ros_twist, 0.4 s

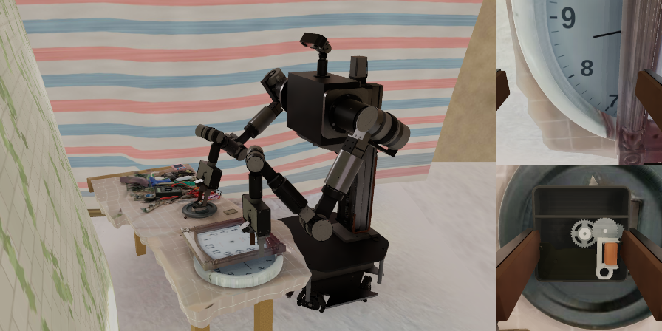R 525 -65 53, 29 5 -95, 16 -99 0, 45. L 476 479 113, -2 2 -100, 0 -100 -2, 74. Camera 938 1682 869, -32 -88 -34, -94 34 0

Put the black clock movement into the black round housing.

right_twist: {linear: {x: 0.002, y: -0.028, z: -0.002}, angular: {x: 0.00, y: 0.00, z: -0.03}}
right_gripper: {position: 0.040}
left_twist: {linear: {x: 0.000, y: 0.000, z: 0.000}, angular: {x: 0.00, y: 0.00, z: 0.00}}
left_gripper: {position: 0.074}
